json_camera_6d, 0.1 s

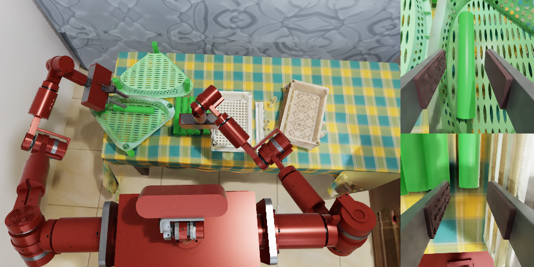R 21 -19 1267, 11 20 97, 99 0 -11, 36. L -311 -132 1243, 59 32 74, -8 94 -34, 38. Camera 1256, -1 -34 -94
{"right": {"position": [0.021, -0.019, 1.267], "rotation": [0.026, -0.980, 0.198, 0.994, 0.005, -0.108], "gripper": 0.036}, "left": {"position": [-0.311, -0.132, 1.243], "rotation": [0.800, -0.137, -0.585, -0.085, 0.938, -0.336], "gripper": 0.038}}

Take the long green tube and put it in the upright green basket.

{"right": {"position": [0.021, -0.019, 1.268], "rotation": [0.027, -0.980, 0.198, 0.994, 0.006, -0.109], "gripper": 0.035}, "left": {"position": [-0.311, -0.132, 1.244], "rotation": [0.799, -0.136, -0.585, -0.086, 0.938, -0.335], "gripper": 0.039}}
